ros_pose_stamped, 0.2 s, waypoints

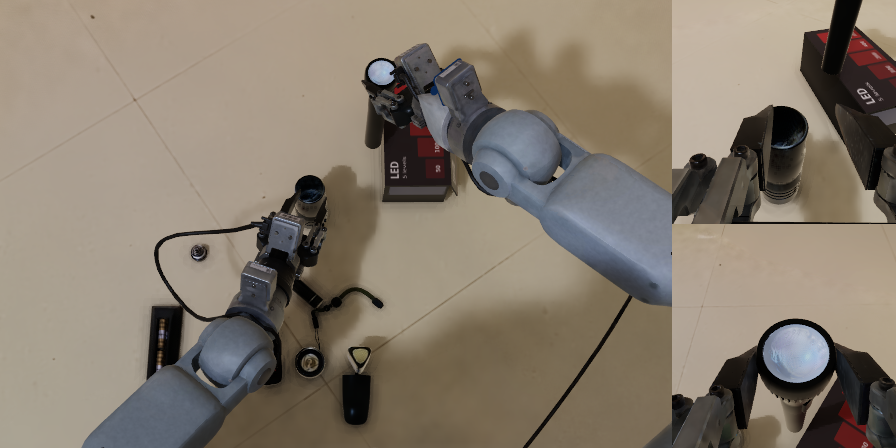R 616 -147 347, 68 40 -62, 50 -86 -1, 47. L 499 -34 191, 81 -41 -43, -43 -90 5, 40. Camera 97 -21 1460, 27 -3 -96, -12 -99 0
right_pose: {position: {x: 0.6164, y: -0.1473, z: 0.3466}, orientation: {x: -0.869, y: -0.233, z: -0.420, w: 0.117}}
right_gripper: {position: 0.0468}
left_pose: {position: {x: 0.4991, y: -0.0337, z: 0.1909}, orientation: {x: 0.827, y: -0.173, z: 0.517, w: 0.139}}
left_gripper: {position: 0.0403}

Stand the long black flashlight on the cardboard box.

right_pose: {position: {x: 0.6321, y: -0.1625, z: 0.3503}, orientation: {x: -0.868, y: -0.233, z: -0.423, w: 0.114}}
right_gripper: {position: 0.0025}
left_pose: {position: {x: 0.4730, y: -0.0107, z: 0.1770}, orientation: {x: 0.850, y: -0.151, z: 0.489, w: 0.124}}
left_gripper: {position: 0.0402}
